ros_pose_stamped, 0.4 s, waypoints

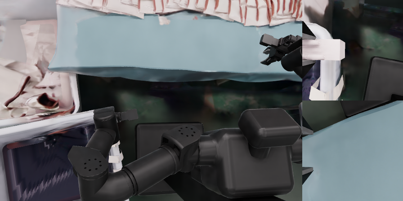R 444 -349 101, 0 0 -100, 94 -34 0, 54. L 122 476 29, 2 0 -100, -98 -19 -2, 32. Camera 73 447 1149, 13 -16 -98, -2 -99 16
right_pose: {position: {x: 0.4436, y: -0.3493, z: 0.1013}, orientation: {x: -0.818, y: -0.575, z: -0.002, w: 0.000}}
right_gripper: {position: 0.0540}
left_pose: {position: {x: 0.1217, y: 0.4757, z: 0.0286}, orientation: {x: -0.770, y: 0.638, z: -0.006, w: 0.006}}
left_gripper: {position: 0.0322}

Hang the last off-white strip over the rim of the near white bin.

right_pose: {position: {x: 0.4435, y: -0.3491, z: 0.1014}, orientation: {x: -0.818, y: -0.575, z: -0.002, w: 0.001}}
right_gripper: {position: 0.0545}
left_pose: {position: {x: 0.0862, y: 0.4695, z: -0.0238}, orientation: {x: -0.770, y: 0.638, z: -0.003, w: 0.000}}
left_gripper: {position: 0.0000}
